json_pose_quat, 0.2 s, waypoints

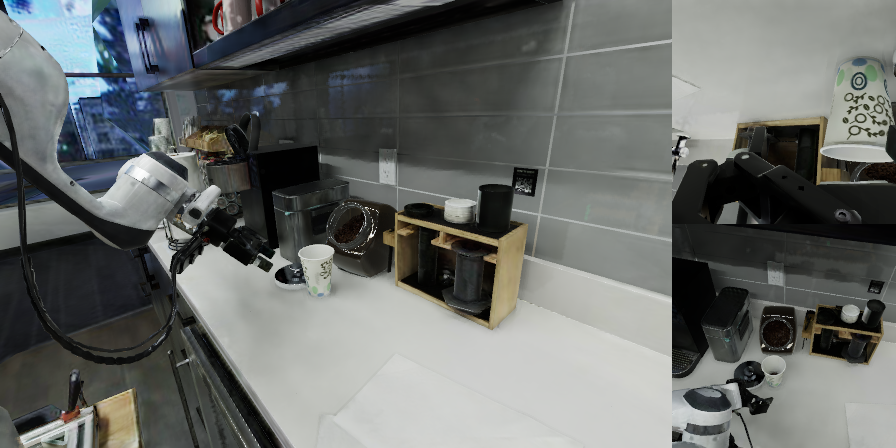R 466 178 125, 64 -42 -64, 44 89 -14, 88. Camera 228 -463 445, 51 79 -34, 83 -56 -6
{"arm": {"position": [0.466, 0.178, 0.125], "rotation": [0.393, 0.179, 0.888, -0.157], "gripper": 0.088}}

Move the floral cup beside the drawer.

{"arm": {"position": [0.494, 0.208, 0.128], "rotation": [0.427, 0.193, 0.873, -0.135]}}
